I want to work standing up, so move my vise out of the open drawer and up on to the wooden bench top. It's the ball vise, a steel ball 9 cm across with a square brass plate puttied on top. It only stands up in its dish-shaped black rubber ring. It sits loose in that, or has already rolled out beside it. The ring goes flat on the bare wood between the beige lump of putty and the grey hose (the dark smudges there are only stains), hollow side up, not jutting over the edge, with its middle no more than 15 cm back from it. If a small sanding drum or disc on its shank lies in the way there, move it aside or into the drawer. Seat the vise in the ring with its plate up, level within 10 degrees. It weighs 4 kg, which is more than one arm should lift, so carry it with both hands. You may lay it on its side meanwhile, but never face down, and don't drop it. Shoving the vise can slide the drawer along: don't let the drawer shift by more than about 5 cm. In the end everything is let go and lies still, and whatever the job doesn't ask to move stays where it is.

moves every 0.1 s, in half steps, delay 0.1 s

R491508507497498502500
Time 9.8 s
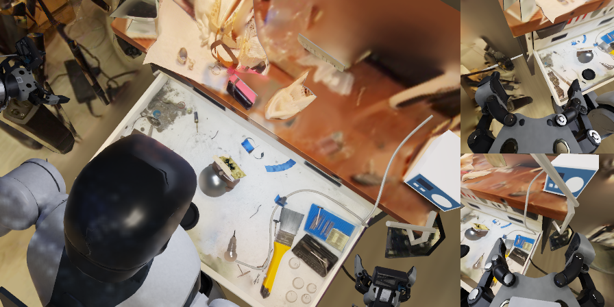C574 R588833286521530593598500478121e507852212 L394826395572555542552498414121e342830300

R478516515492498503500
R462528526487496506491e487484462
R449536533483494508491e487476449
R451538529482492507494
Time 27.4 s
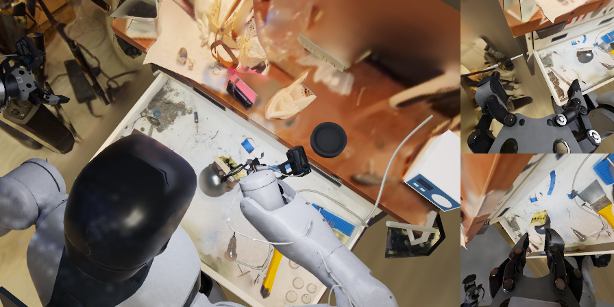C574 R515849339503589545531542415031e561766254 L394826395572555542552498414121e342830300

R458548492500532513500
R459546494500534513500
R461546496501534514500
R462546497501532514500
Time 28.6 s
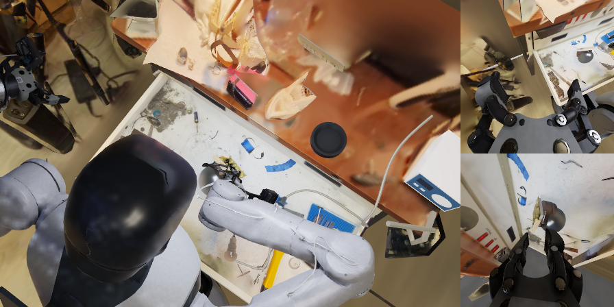C574 R498873340511589544453544423031e557789276 L394826395572555542552498414121e342830300

R497518505500522510500
R498518504499520508500
R498512501499514506500
R500510503499514506500
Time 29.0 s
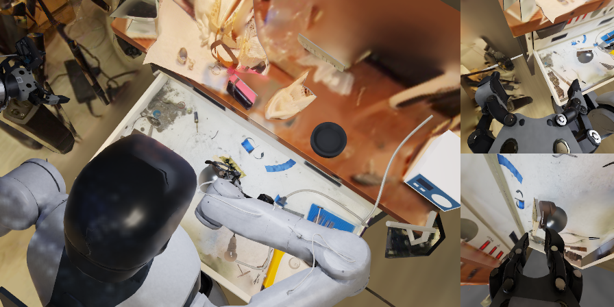C574 R498876341511590543441541430031e556793277 L394826395572555542552498414121e342830300

R501512504498518507500
R501514504498520507500
R501512504498518507500
R501508502499508506500
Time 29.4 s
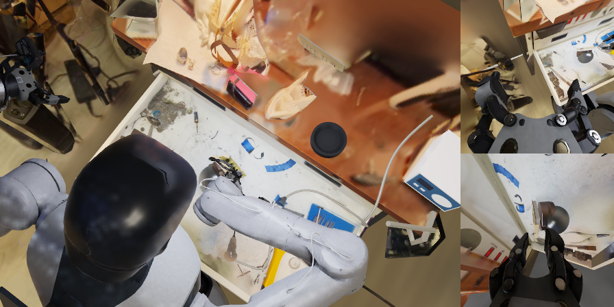C574 R498878342512591541431537438031e555795277 L394826395572555542552498414121e342830300

hold
Re500494503
Re498494504
hold
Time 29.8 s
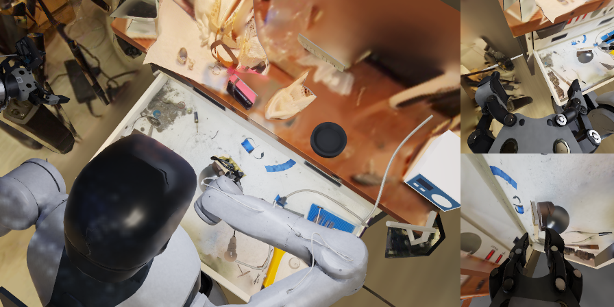C574 R498878342511591541430537438031e555796277 L394826395572555542552498414121e342830300

hold
hold
R502516509
R504530517
R505536519499500498500
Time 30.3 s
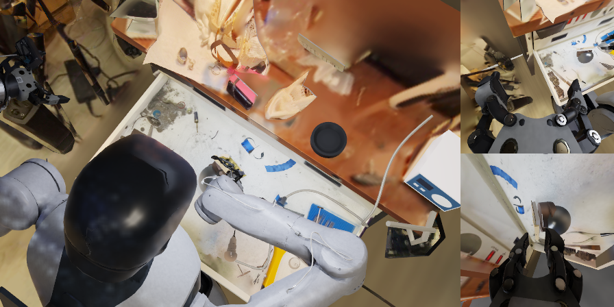C574 R498881344511590541430537439031e555796278 L394826395572555542552498414121e342830300

R503530513
R502524509
R501520507
R502518506
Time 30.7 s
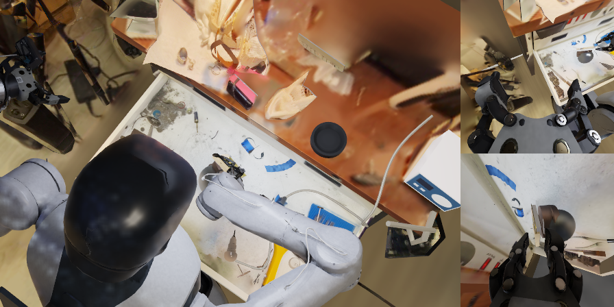C574 R499886346512591540430537439031e553799280 L394826395572555542552498414121e342830300

R502516506
R502514506
R499514506
R499514506
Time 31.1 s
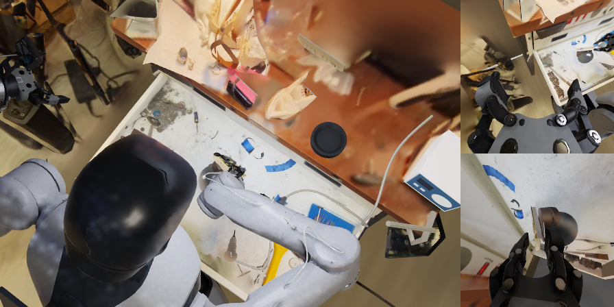C574 R500888347512591541430537439031e553800280 L394826395572555542552498414121e342830300

R500510503500500500469
R500504500500500500469
R500502500500500500482
R500500500500500500491
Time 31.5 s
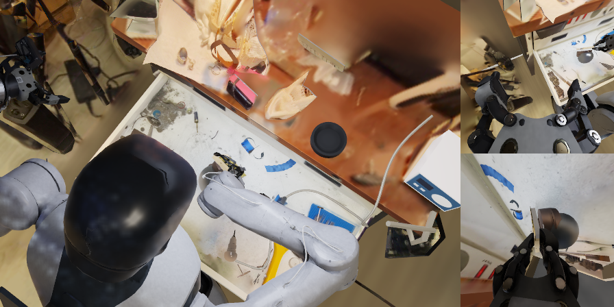C574 R500889347512591540430537439010e552801281 L394826395572555542552498414121e342830300

R500500500500500500491
R500500500500500500491
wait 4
R491498495510500487491
R482494487520500477491
R473492486520488477492
R470492488516476482492
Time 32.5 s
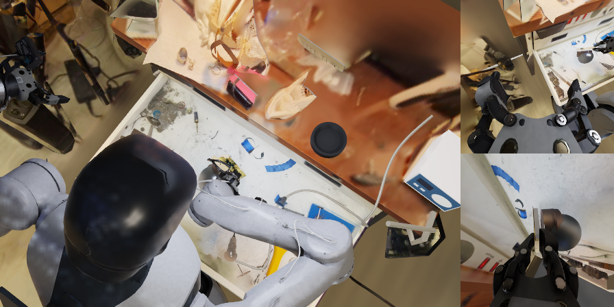C574 R498889346523583551436552443008e549800285 L394826395572555542552498414121e342830300

R477494493512468486493
R479494496510464490493
R483496498508462494493e516490485
R486496498506462495493e520490477
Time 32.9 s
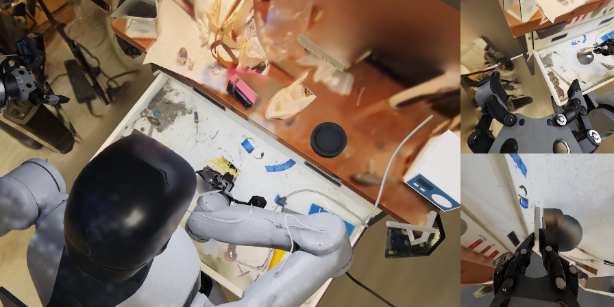C574 R495887347516576562456562435008e549797286 L394826395572555542552498414121e342830300

R489498499508464497493
R492498499509464495493
R493498498509464495493
R495498497508464497493
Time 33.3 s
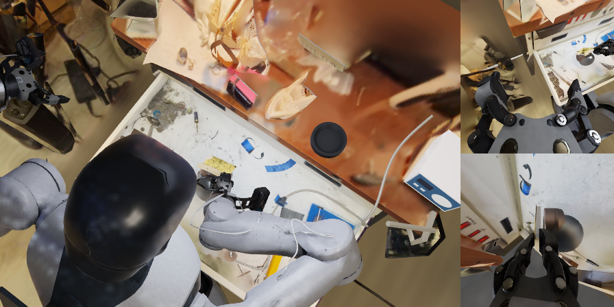C574 R493887348503572569473567431008e552795283 L394826395572555542552498414121e342830300

R495498497508464497493
R496498495510466497493
R498498491513468497493e519494469
R500498487516468498493e519498467
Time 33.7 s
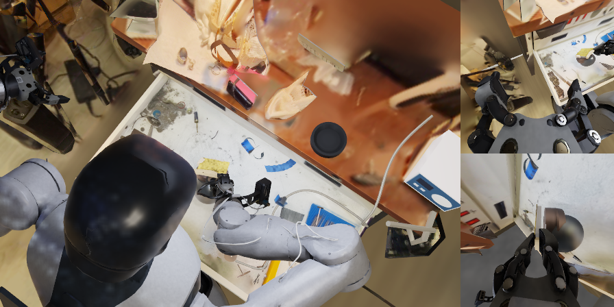C574 R491886347486567573493573432008e554791279 L394826395572555542552498414121e342830300

R506498472524482498493
R510498461532494498493
R510502451534502498493
R509502450536504500493
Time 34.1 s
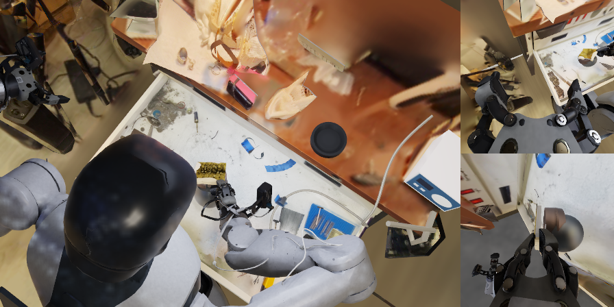C574 R490885342477551583502585448008e557795274 L394826395572555542552498414121e342830300

R508506453531502501493
R506508459524502501493e510562446
R505508468518502501493e510558438
R507508477510504503493
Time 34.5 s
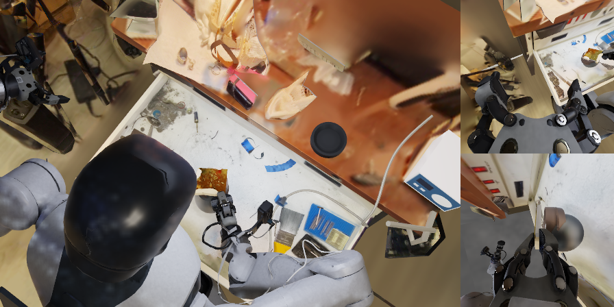C574 R491884334477530593502595470008e558806267 L394826395572555542552498414121e342830300

R508510481508504501493
R505508481510502500493
R505510481510502500493
R505510481507502499493e502530458
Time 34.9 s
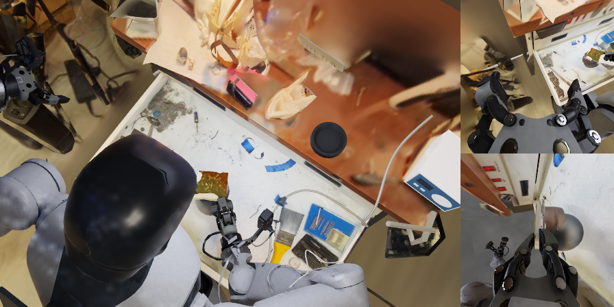C574 R491884331477522595501598478008e558812261 L394826395572555542552498414121e342830300

R505510481507502499493e501528453
R505510481507502499493
R505510483507502499493
R504508489
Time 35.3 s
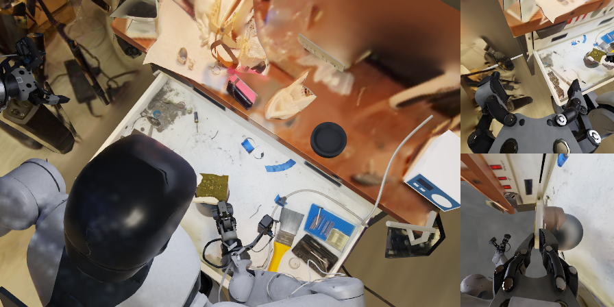C574 R491884329477516596501599484008e558816256 L394826395572555542552498414121e342830300

R505508493e502506483
R505508493e502502486
R505508493
R503508495
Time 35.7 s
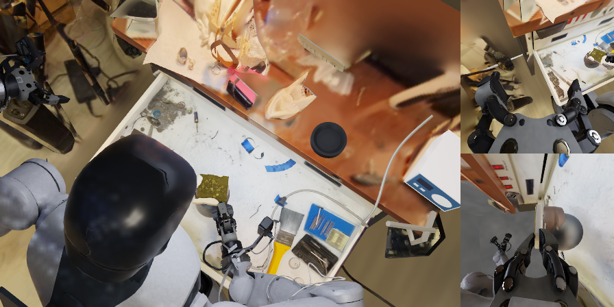C574 R491885328477514596501599486008e558817255 L394826395572555542552498414121e342830301

R505508496
R505508496
R505506496
R505506496
R505506496
R505506496
R505506496
R505506496
R505506496
R505506496 L504500499e501500502
R505506496 L516502500498504494500e499502506
R505506496 L534502498494508489500e500502513
R505506496 L550502496493512485500e499504518
R505506496 L565502492491516482500e502506524
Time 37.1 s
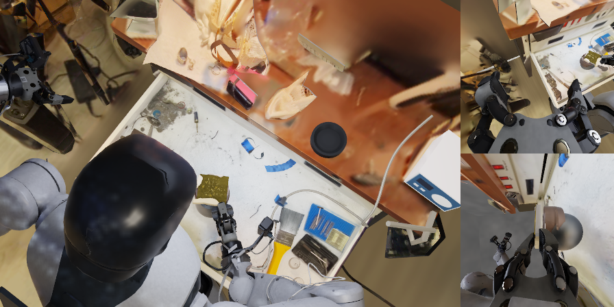C574 R491885328477514596501599486008e558817255 L400826394577552537547493412121e342831303

R505506496 L578504489487520477500e502506529
R505506496 L588502486484522474500e502506534
R505506496 L595502478480524472500e503506536
R505506496 L600502471478526472500e504506540
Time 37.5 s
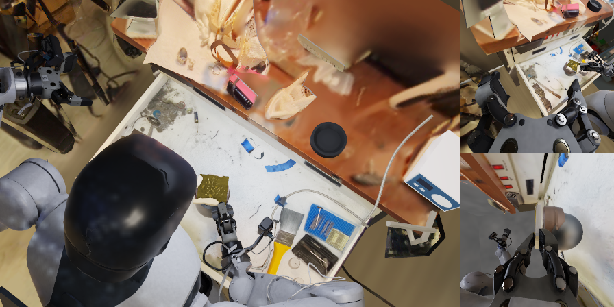C574 R491885328477514596501599486008e558817255 L417826391590540520531476408121e343832309

R503506498 L602504467475526472500e505506545
R503506498 L603504462470526472500e506504546
R505506496 L602506457467526475500e506502549
R505506496 L598510453464526477500e506500552
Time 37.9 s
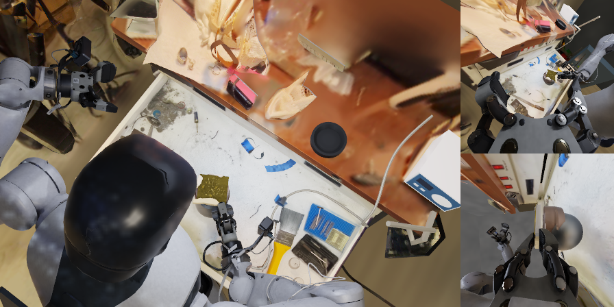C574 R491885328477514596501599486008e558817255 L435826385597525500511456411121e344833316

R503506498 L593516449462526482500e507498551
R503506498 L587522446460524486500e507496551
R505506496 L582528445458522490500e506494549
R505506496 L573536444456520496500e507492548
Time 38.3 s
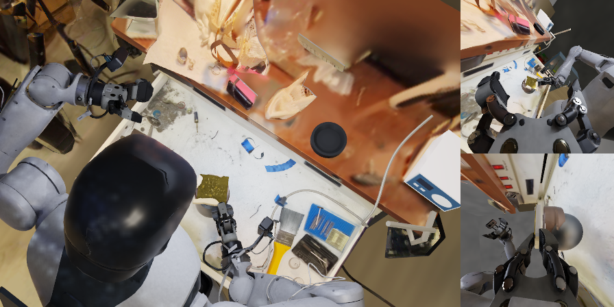C574 R491885328477514596501599486008e558817255 L456830373597507477487431429121e345832327

R503506498 L563546444457516501500e506490546
R503506498 L556554445457514504500e505486542
R505506496 L546564445459512510500e505486542
R505506496 L536572449460510514500e506484539
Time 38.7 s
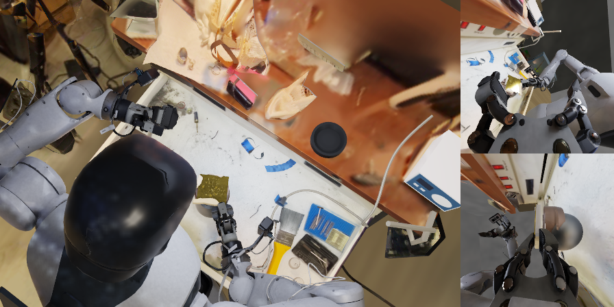C574 R491885328478514596501599486008e558817255 L466839364595500467483414452121e346830334

R503506498 L525578452462506517500e503482536
R503506498 L515586455466504522500e502482534
R505506496 L505588458469502525500e502482532
R505506496 L496588463472500525500e502482529
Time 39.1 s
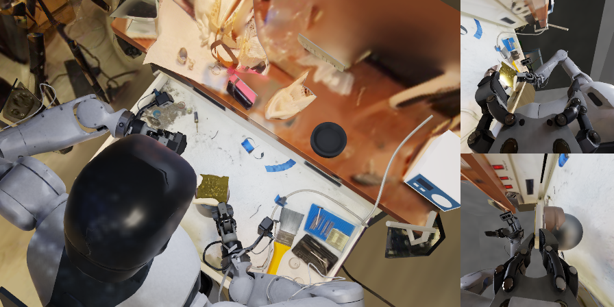C574 R491885328478514596501599486008e558817255 L471856354593504464496402479121e347826342

R503506498 L488588466476500524500e502482524
R503506498 L481586469479500525500e502484522
R505506496 L477578475483498524500e501484520
R505506496 L475570479486496521500e498484517
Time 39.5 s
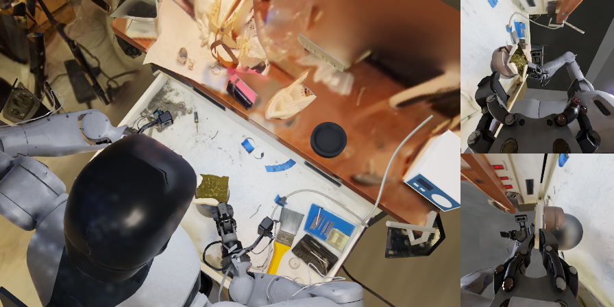C574 R491885328478514596501599486008e558817255 L468873348592514464512401494121e347823346

R503506498 L473560483488498520500e500486513
R503506498 L476550486490498516500e500490510
R505506496 L482534494493498511500e501492507
R505506496 L489520496498498507500e498496504
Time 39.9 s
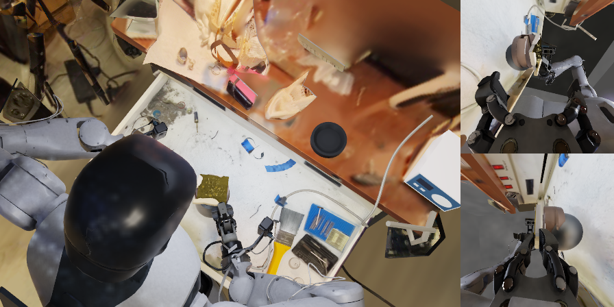C574 R491885328478514596501599486008e558817255 L464883344591521464523403502121e347821348

R503506498 L494508499e500498503
R503506498
R505506496
R505506496
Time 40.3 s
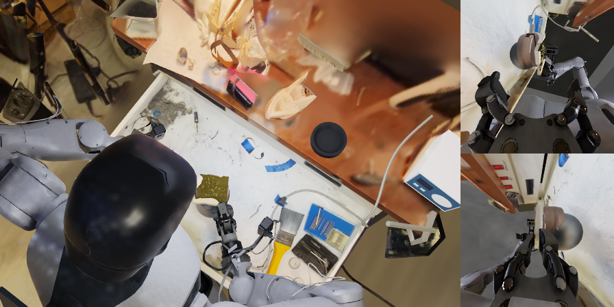C574 R491885328478514596501599486008e558817255 L463884345591522465525403502121e347820349

R503506498
R503506498
R505506496
R505506496
R503506498
R503506498
R505506496
R505506496
R503506498
R503506498
R505506496 L510506503497502500460
R505506496 L521514504497504500460
R503506498 L529516508497502500460
R503506498 L526514507497502500477
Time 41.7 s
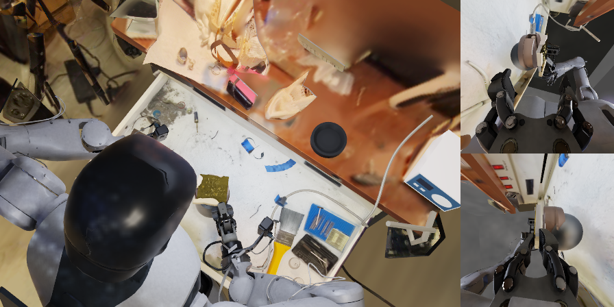C574 R491885328478514596501599486008e558817255 L465886345590522463525403503083e349823349

R505506496 L523514507499502498489
R505506496 L524512504498502497500
R503506498 L526510500
R503506498 L524510498497502500500
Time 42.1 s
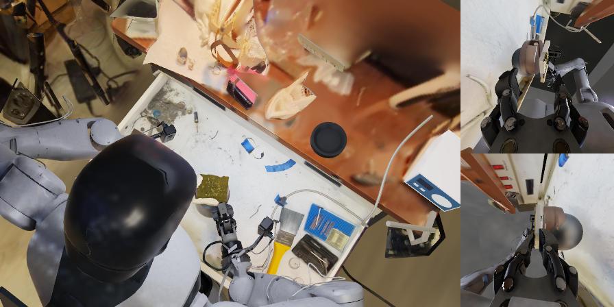C574 R491885328478514596501599486008e558817255 L470889346590521461524403504067e353828349

R505506496 L520508499
R505506496 L518508501497502500500
R503506498 L518508501
R503506498 L517506502
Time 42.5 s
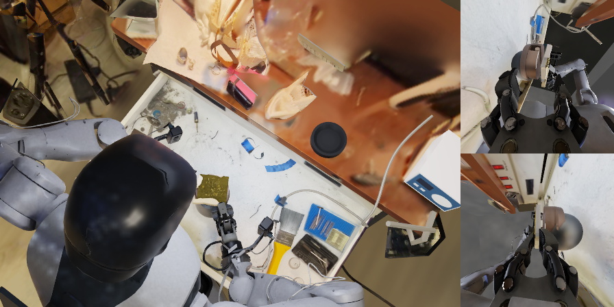C574 R491885328478514596501599486008e558817255 L474891345589520460524403505067e357831348

R505506496 L514502499
R505506496 L512502496
R503506498 L512502496
R503506498 L512502496
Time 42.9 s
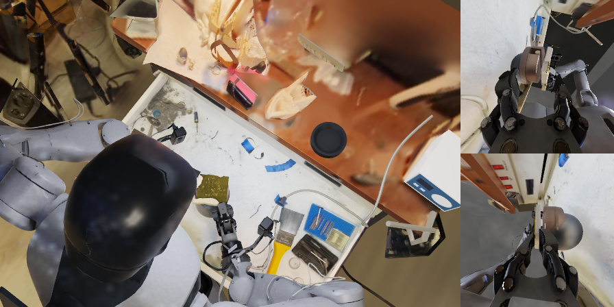C574 R491885328478514596501599486008e558817255 L476891345589520460524403505067e359832348

R505506496 L510502497
R505506496 L510502497
R503506498 L510502500
R503506498 L510502497
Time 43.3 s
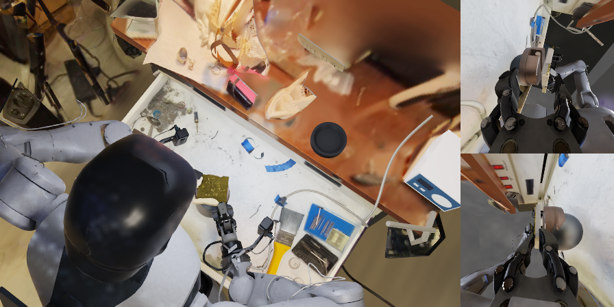C574 R491885328478514596501599485008e558817255 L478892344589520460524403505067e360834348

R505506496 L510502497
R505506496 L510502497
R503506498 L509502498
R503506498 L509502498
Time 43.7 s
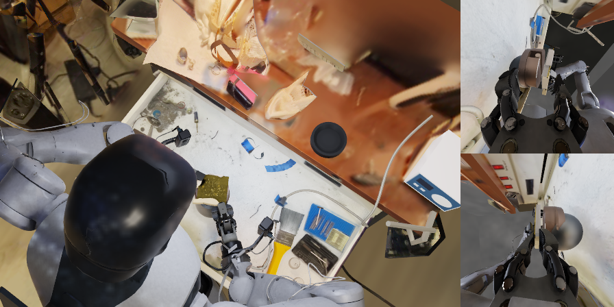C574 R491885328478514596501599485008e558817254 L479892343589520460524403505067e361834348

R505506496 L510502497
R505506496 L512500498
R503506498 L507500499
R503506498 L503500500500500500460
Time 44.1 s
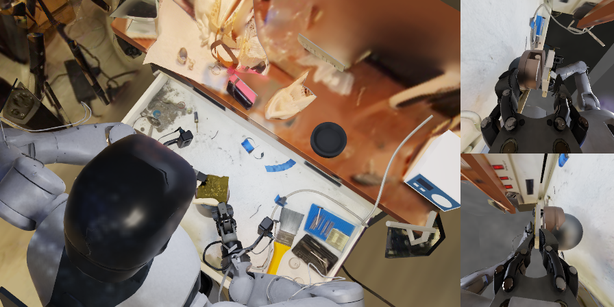C574 R491885328478514596501599485008e558817254 L481892342589520460524403505067e362835348

R505506496 L503502500500500500460
R505506496 L503500500500500500460
R503506498 L503498500499500498460
R503506498 L504498502499500498460
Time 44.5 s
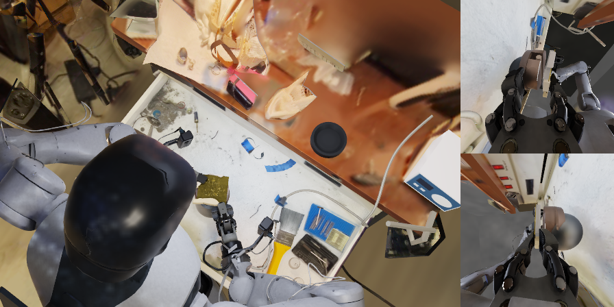C574 R491885328478514596501599485008e558817254 L480893342589520459524403505046e362835348

R505506496 L504498502500500500460
R503506498 L503498500
R503506498 L503498500
R503506498
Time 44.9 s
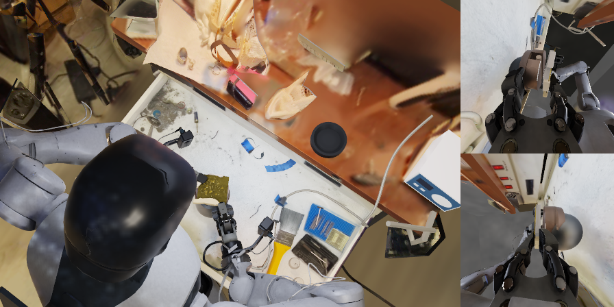C574 R491885328478514596501599485008e558817254 L480893342589520459524403505046e362835348

R502506496
R502506496
R503506498
R503506498
R503506498
R503506498
R503506498
R503506498
R503506498
R503506498
R503506498497500500514
R503506498497500500512
R502506496499500498509
R501498502
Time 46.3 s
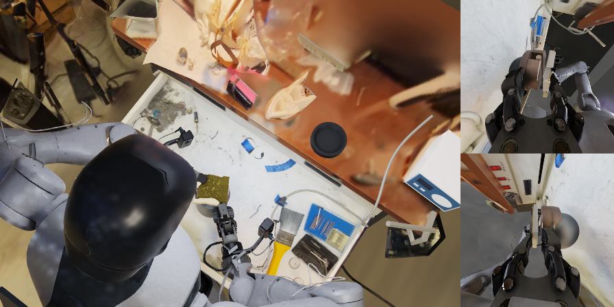C574 R492886327478516596502599484019e558817254 L481893343589520459524403505046e362835348

hold
hold
R499496506490504500500
R499496508479510499500
R497492510478512497500
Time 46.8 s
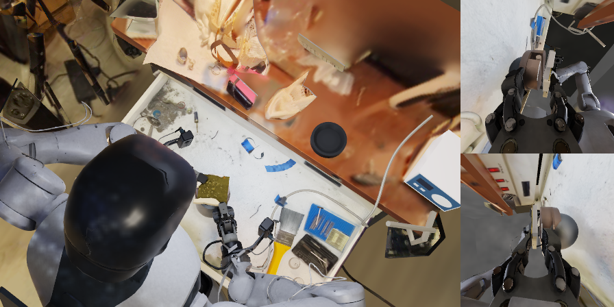C574 R492886328480521596502598479020e558816255 L481893343589520460524403505046e362835348

R496490511479510499500
R495490509487504500481e504490499
R493488508498500501481e502498493
R501496502500500500491
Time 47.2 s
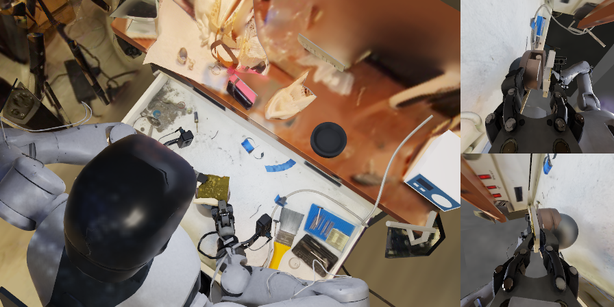C574 R492885329486533593501594466011e559813256 L481893343589520460524403505046e362835348

R500498500500500500490
R500498500500500500490
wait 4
R497488505503500500490 L506488498500502497490
R492478509504498502490 L511478494499502496490
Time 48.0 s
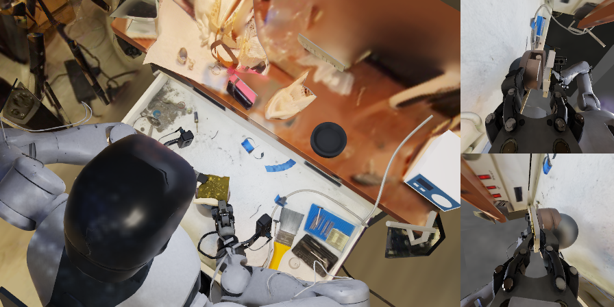C574 R492885329486534593501594466011e560813255 L481893342589520459524403505046e362835348

R492474512507498502490 L513474494499500493490
R492468509514498502490 L511462494507500492490
R489460506521498501490 L509452493512500493490
R488462504522498503490 L508452491512502493490
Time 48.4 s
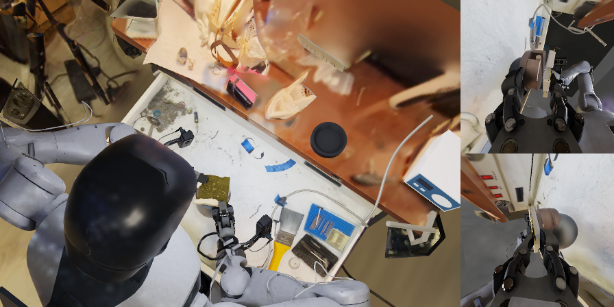C574 R492884328487532594502595468011e560813254 L481891342589521460524403502046e361834348

R488464502522498503490 L508454488512500493490
R488462502522496503490 L508452488515500493490
R488464502521496504490 L507452489515500493490
R489470506515498503490e497510487 L507464492507502492490
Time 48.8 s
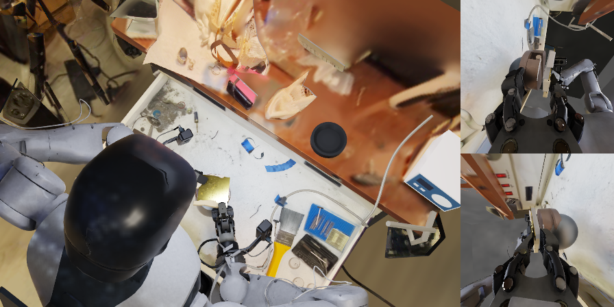C574 R492880327487521597503598479011e559815252 L481886341589525463524403492046e357831349

R489478509510498503490e498506491 L508474494501502494490
R490480510507498502490 L509478495499502493490
R492480512507496502490 L510476497499500493490
R492478512507496502490 L510476497499500493490
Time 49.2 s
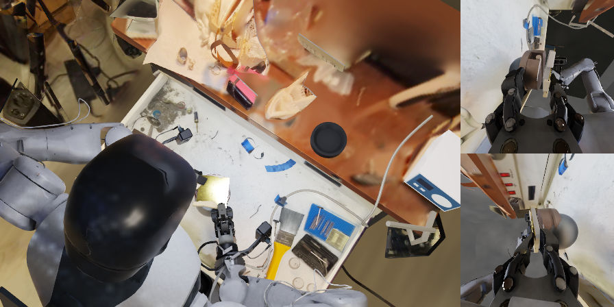C574 R492880326487519597502598481011e559817250 L481885341589526463524403490046e356830349

R492478512507498502490 L510476497499500493490
R490482510507498502490 L509478495498502494490
R489482509507498502490 L508480494
R489484509504496502490 L508482494
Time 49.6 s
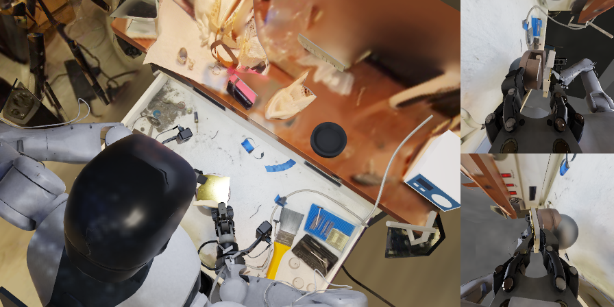C574 R492879326487518598502598482011e559816250 L481884341589525463523403490046e356830349

R489484509504496502490 L508482494
R491484507504496502490 L508482494
R489484506504496502490 L508482494
R489484506505496503490 L508482494
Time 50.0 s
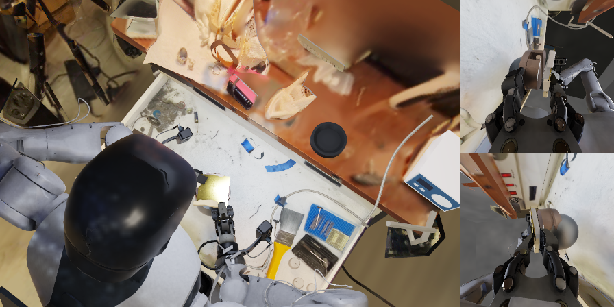C574 R492879327487518597503598482011e559816250 L481884341589525463523403490046e356830349

R489486506505498503490 L508482494
R489486506504498502490 L508482494
R489486506 L508482494
R489486509504496502490 L509482495
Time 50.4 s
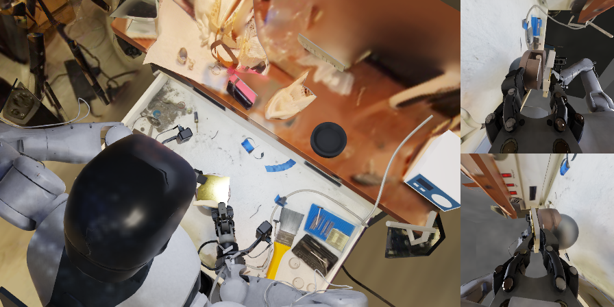C574 R492879327487518598502598482011e559816250 L481884341589525463523403490046e356830349

R491486507 L508484494
R489486506 L508484494
R489488506 L507484492
R489488506 L507484492
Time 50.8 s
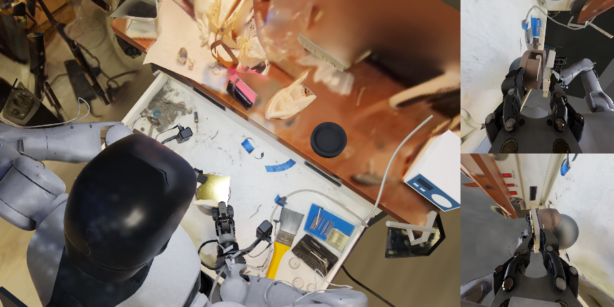C574 R492879327487518598502598482011e559815250 L481884341590525463523403490046e356830349

R488488504 L507484492
R488488504 L507484492
R488488504 L507486492
R489488506 L507486492
R489488506 L507484492
R488488504 L507484492
R493478508504494502491 L511474494499498496490
R500468513504492502490 L516464498499496496490
R502462516504490502490 L519458498499494496490
R501460514504490502490 L519458498499494496490
R500460513504490502490 L516456495499496496490
